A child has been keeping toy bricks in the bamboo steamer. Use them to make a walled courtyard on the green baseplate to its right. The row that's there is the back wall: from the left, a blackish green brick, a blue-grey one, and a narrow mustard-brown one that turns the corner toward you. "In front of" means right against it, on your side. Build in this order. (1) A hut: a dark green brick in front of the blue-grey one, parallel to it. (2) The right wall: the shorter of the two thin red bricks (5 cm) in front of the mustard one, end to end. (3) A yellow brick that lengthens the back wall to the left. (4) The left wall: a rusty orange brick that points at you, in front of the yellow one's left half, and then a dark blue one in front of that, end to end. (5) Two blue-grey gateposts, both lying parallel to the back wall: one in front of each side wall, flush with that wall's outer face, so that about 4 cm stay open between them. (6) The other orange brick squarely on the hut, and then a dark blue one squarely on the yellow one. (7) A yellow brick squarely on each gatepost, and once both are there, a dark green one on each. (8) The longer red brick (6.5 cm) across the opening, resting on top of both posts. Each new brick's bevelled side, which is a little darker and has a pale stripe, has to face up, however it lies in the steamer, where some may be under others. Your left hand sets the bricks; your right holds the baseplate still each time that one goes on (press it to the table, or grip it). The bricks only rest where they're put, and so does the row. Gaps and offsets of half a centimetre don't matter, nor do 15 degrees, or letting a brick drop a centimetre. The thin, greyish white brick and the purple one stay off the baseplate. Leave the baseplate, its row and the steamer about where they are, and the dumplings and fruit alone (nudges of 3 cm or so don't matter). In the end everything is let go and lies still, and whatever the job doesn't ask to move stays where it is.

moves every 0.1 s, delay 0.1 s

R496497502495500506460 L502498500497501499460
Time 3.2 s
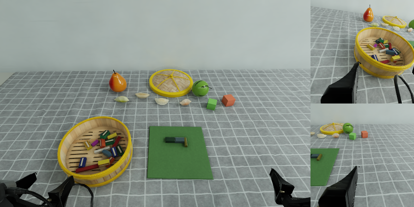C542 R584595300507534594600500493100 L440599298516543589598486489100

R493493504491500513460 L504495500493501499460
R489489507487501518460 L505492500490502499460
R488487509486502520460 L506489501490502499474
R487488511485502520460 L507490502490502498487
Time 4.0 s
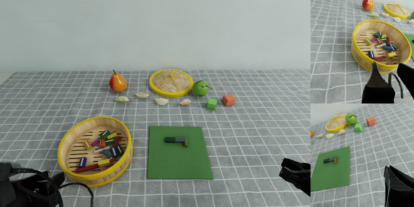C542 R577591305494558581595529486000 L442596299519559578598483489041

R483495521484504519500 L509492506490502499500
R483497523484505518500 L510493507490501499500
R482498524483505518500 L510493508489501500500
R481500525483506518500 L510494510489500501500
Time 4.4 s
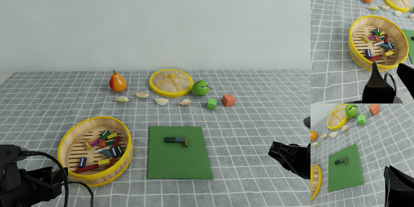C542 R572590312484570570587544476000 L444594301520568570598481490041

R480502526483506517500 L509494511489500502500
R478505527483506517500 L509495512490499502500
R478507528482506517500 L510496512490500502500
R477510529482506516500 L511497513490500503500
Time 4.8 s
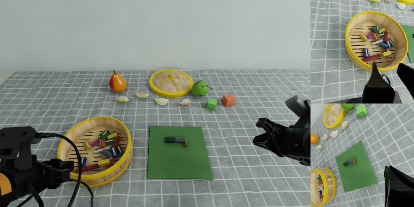C542 R566591320475579556576552461000 L447593304519577561598482492041

R476512529481507516500 L511498513490500503500
R476515528481507516500 L512500514490499504500
R475516528481508516500 L513501515490499504500
R475519528481508515500 L514502515490499505500
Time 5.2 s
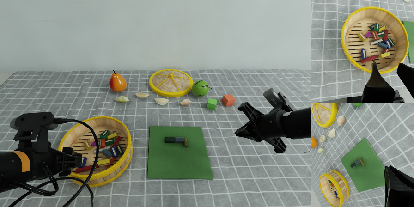C542 R559596330465584541563554444000 L451593308516584552599485494041

R474521528481508514500 L514503515491499505500
R474524527481508514500 L515504515491499505500
R473526525481508514500 L516506516491499506500
R481518517486506510500 L512504511494499504500
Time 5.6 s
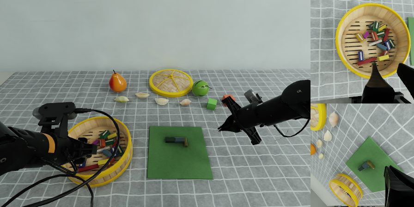C542 R551604339455585527550549428000 L455594313510590542599490497041

R482518514487505509500 L511505510495499504500
R483518513488505508500 L510504509496499504500
R482519513488505508500 L511505509495499504500
R486513509491504506500 L508503507497500503500
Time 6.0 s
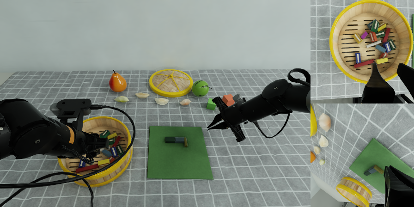C542 R546611344450584518541542419000 L459597316505593536600495498041

R489511507492503506500 L506502505498500503500
R490509506493503505500 L505502504498500502500
R490509505493503505500 L505502504
R492508505494502504500 L505501503498500502500
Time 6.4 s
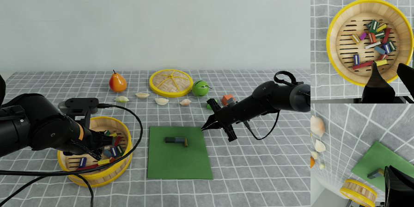C542 R543616347446583514536537414000 L460598318503594534600498499041

R492507504495502504500 L505501502
R492506504495502503500 L505501502
R492506503495502503500 L504501503
R493506503495502503500 L504501503499500502500
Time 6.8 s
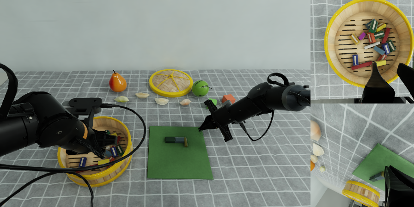C542 R541619348444582511533534412000 L461599318502595532600499499041

R494504502496501503500 L504500503
R496502501497501503500 L503499502
R496500500 L502499501
R497499500
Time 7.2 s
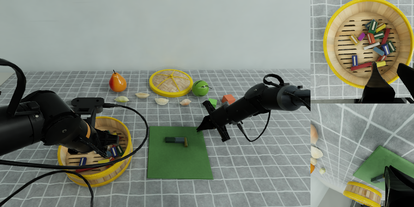C542 R540620349443582510532532411000 L462599319501595532600500499041

R498500500
R498500500
hold
hold
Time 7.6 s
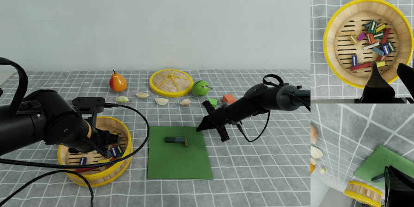C542 R540620349442581509531532410000 L462599319500595532600500499041

hold
hold
R500503500
R500506500
R500506500
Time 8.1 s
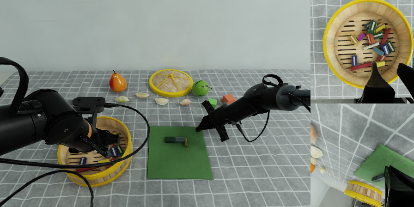C542 R539620349442581508531531410000 L462599319500595532600500499041

R501508500
R502509500
R502509500
R502510499
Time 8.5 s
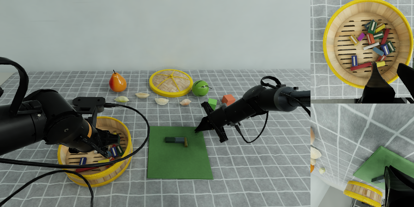C542 R539622349441580508531532410000 L462599319500595532600500499041

R502511499
R502510499
R502511499
R502513499
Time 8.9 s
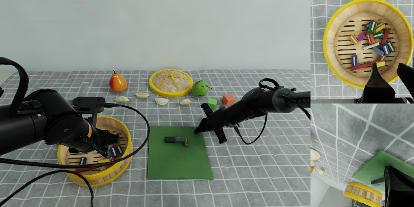C542 R539623349441580508531532411000 L462599319500595532600500499041

R502513498
R503516497
R500500500500500500500
R500500500
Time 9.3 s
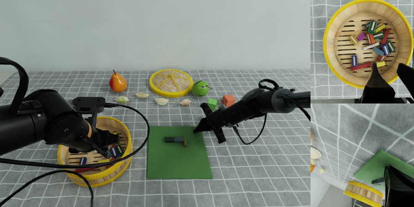C542 R538623350439579509531534411000 L462599319500595532600500499041

R501502499
R502502500
R502503500
R502504500
R502504500
R501504500
R501504500
R502504501
R502504500
R501503500
R501503499
R501503499
R501503500
R501502500
R501502499
R501502500
R500502500
R500502500 L497499515501505499486
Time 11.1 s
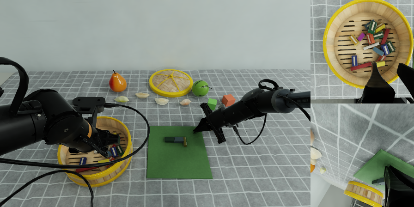C542 R538623350439579509530533411000 L462599319500595532600500499041

L493498529503511499486
L494498529503511499493
L497499531505512498500
L497501532505511498500
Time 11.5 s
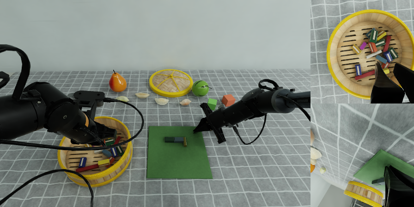C542 R538623350439579509530533411000 L460599326502595532599501490027

L496501533505512498500
L497500528505510498500
L499503522505508498500
L500506517504507498500
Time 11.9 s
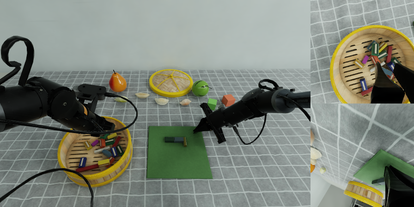C542 R538623350439579509530533411000 L459600334507594535598501478027

L500508513504505498500
L500508511503505498500
L500508508503504498500
L499509506502503499500
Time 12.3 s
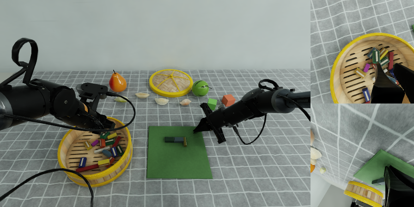C542 R538623350439579509530533411000 L459602338511592537596500472027

L498509505502503499500
L498509506502503499500
L498507504
L498505502
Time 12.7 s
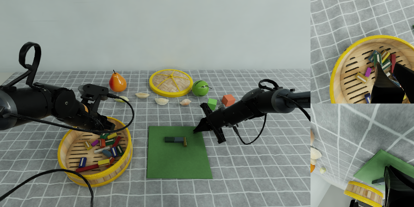C542 R538623350439579509530533411000 L459604340512592538595501468027

L498503500
L498503500
L498503500
L499502500
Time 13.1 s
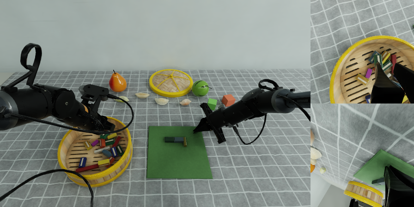C542 R538623350439579509530533411000 L459605340513592538594501467027

hold
hold
hold
hold
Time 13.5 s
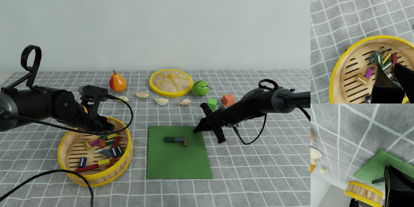C542 R538623350439579509530533411000 L459605340513591539595500467027

hold
L499505502500499500500
L498511505501498500500
L498514506
L499515505
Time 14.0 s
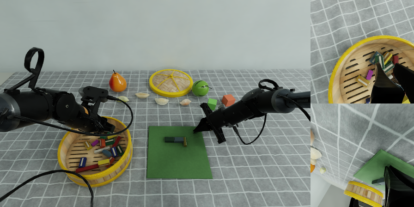C542 R538623350439579509530533411000 L459607341513591539595500468027

L500510504
L500508503
L500508503
L500509503
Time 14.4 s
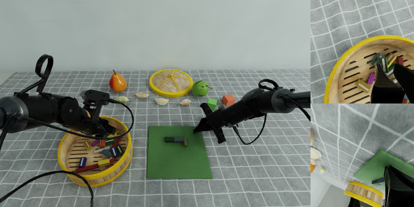C542 R538623350439579509530533411000 L458611342513591540595500469027

L500507502
L500506502
L501507503
L501507503
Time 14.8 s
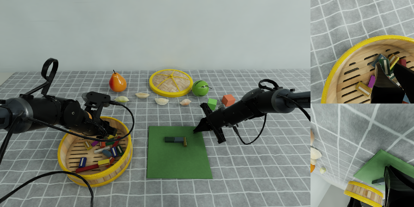C542 R538623350439579509530533411000 L459613343513591540595500469027

L500505502
L500503500
hold
hold
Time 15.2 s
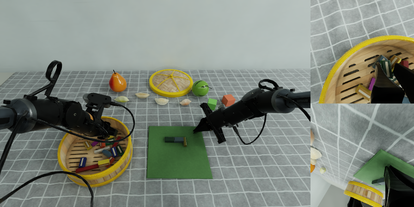C542 R538623350439579509530533411000 L459615343513591540595500469027

hold
hold
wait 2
L500500500500500500495
L500500500500500500495
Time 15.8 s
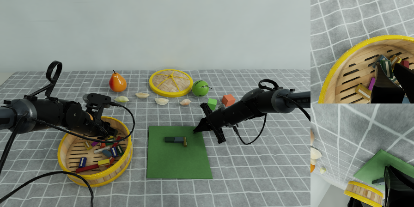C542 R538623350439579509530533411000 L459615343513591540595500469026

L500500500500500500490
L500500500500500500490
L500500500500500500490
L500500500500500500492
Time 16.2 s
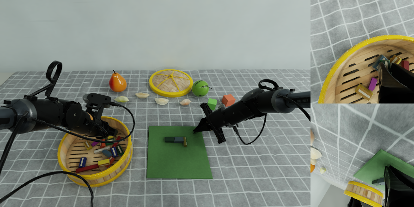C542 R538623350439579509530533411000 L459615343513591540595500469015

L500500500500500500493
L500500500500500500495
L500500500500500500505
hold
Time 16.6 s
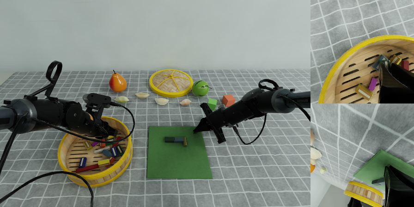C542 R538623350439579509530533411000 L459615343513591540595500469015

hold
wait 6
L502486499499502500500
L505473497499505500500
L515463497498513500500
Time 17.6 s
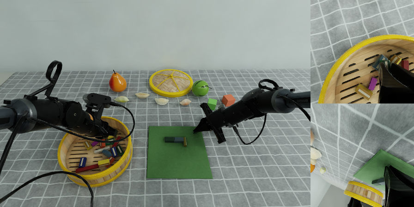C542 R538623350439579509530533411000 L459614343513591539595500469015

L525456498498520498500
L535463497498523497500
L543472495498525497500
L535482495498519497500
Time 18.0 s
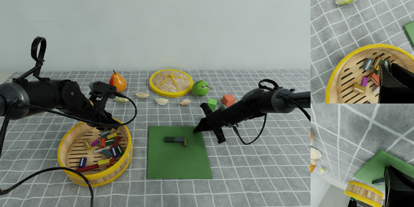C542 R538623350439579509530533411000 L466604343520592533587498451015

L537488495499519497500
L540493495498520497500
L535494495499517497500
L538495495499518496500
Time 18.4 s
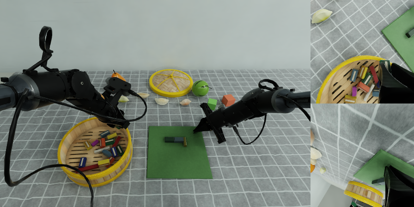C542 R538623350439579509530533411000 L477601342529592527576495435015

L541495495500520496500
L535495495500518496500
L538496494501519495500
L542497494501520495500
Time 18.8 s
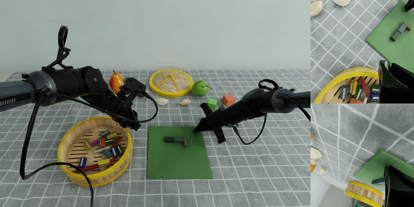C542 R538623350439579509530533411000 L487601341536591521563493422015

L536496495501517495500
L538498494502518495500
L541500493503520493500
L535499494502517494500
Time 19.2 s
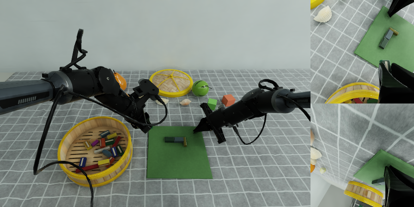C542 R538623350439579509530533411000 L498602340544589515547492412015

L537503494503518493500
L540506495504520492500
L533504495504517493500
L531508495504516493500
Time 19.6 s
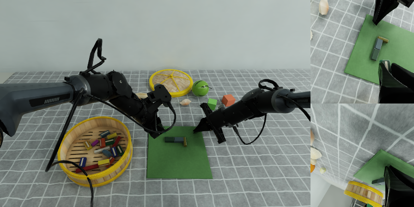C542 R538623350439579509530533411000 L508606338551586508529492405015

L528509497505515493500
L527511498506515492500
L521506498505511494500
L518503499504509494500
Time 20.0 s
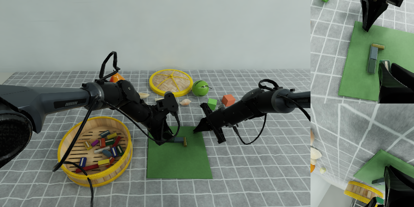C542 R538623350439579509530533411000 L515612337557582503514494401015

L516502499503508494500
L516502499503508494500
L515501499503507495500
L514500499503506495500
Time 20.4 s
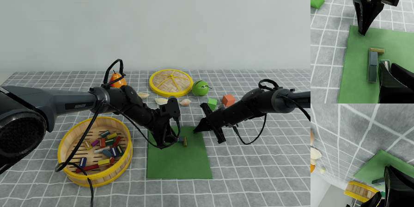C542 R538623350439579509530533411000 L518615337560580500506496400015

L514499499503506496500
L513499499503505496500
L513499499503505496500
L511497500502504496500
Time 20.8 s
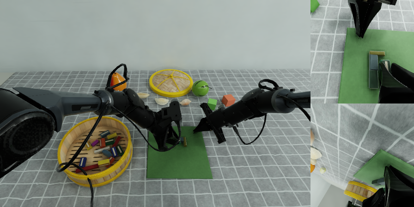C542 R538623350439579509530533411000 L520617336562579499501498400015

L509495500502503496500
L508493500501502497500
L507492500501502497500
L507493499
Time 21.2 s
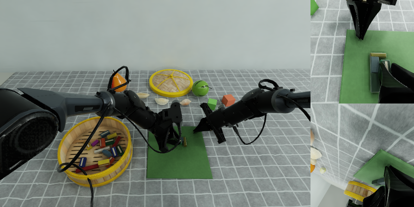C542 R538623350439579509530533411000 L521618337563578499500499400015

L507493499
L506494499
L504496498
L502498497
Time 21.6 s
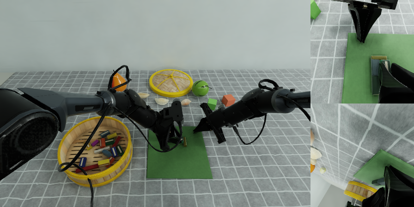C542 R538623350439579509530533411000 L522617337564577500499500400015

L501499497
L500499498
hold
hold
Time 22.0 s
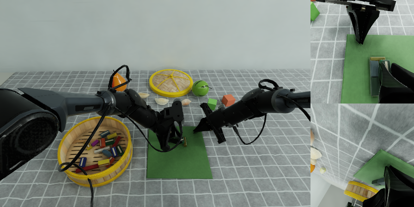C542 R538623350439579509530533411000 L522617337564577499498500400015

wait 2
L500501499500500506500
L500502499501500512500
L500504498501499515500
L499506498500499515500
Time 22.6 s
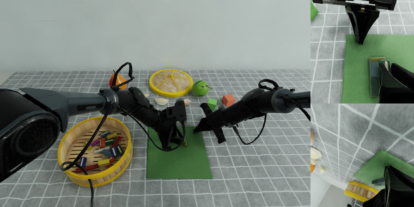C542 R538623350439579509530533411000 L523616336559580499498501400015

L497509499500499510500
L497511500500499506500
L497509501500499503500
L498506501
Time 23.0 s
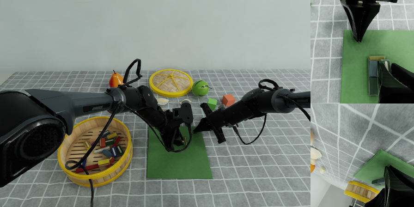C542 R538623350439579509530533411000 L523618336551586499497500400015

L498504501
L498503501
L498503501
L498503501
L499503501
L499503500
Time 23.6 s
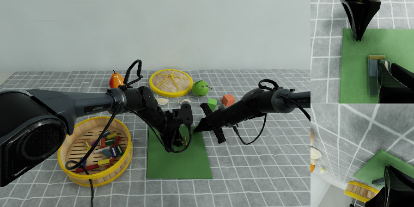C542 R538623350439579509530533411000 L523619336550586499497500400015

L499502500
L499502501
hold
hold
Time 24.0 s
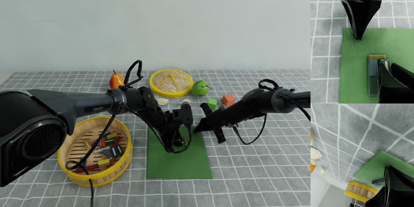C542 R538623350439579509530533411000 L523619336550587499498500400015

hold
hold
L500501500500500500514
L500500500500500500509
hold
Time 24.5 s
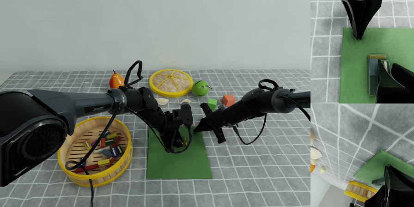C542 R538623350439579509530533411000 L523619336550587499498500400022

hold
hold
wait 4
L496490500499498501500
L493480500498496502500
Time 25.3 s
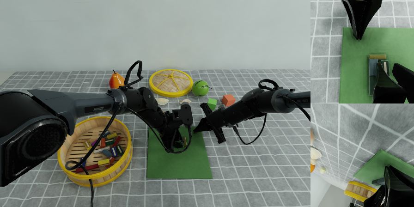C542 R538623350439579509530533411000 L522619336550587499498500400024

L489475501495489504500
L488470502494483505500
L487469504494479505500
L486470504494478506500
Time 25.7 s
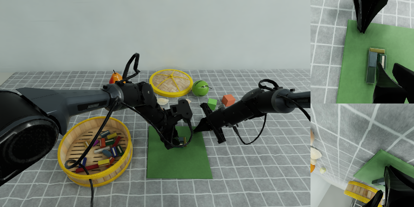C542 R538623350439579509530533411000 L519615336545590501512495401024

L485473503494478506500
L484474503495477506500
L481477503496477505500
L480479504496476505500
